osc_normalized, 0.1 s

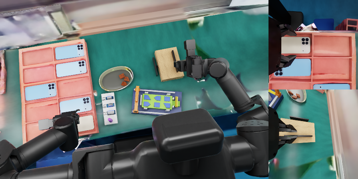R 459 -177 95, 46 18 -87, 7 -98 -17, 17. L 213 421 69, 0 12 -99, 100 4 0, 76. Camera 65 122 1175, 25 -4 -97, -14 -99 0

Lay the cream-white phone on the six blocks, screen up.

[0.000, 0.000, 0.000, 0.000, 0.000, 0.000, 0.71, 0.003, 0.002, -0.016, 0.000, 0.000, 0.000, -0.43]
